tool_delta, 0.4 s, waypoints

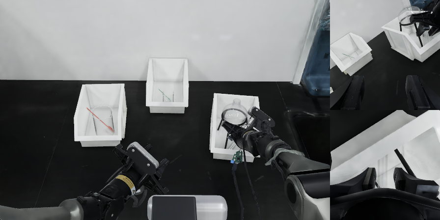R 229 776 745, -7 69 72, -82 -45 36, 27. L -27 658 570, 51 21 84, 73 41 -55, 39. Camera 843, 0 66 75, 100 0 0

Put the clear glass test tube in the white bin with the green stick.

R492505502499498500491 L500500500500500500501
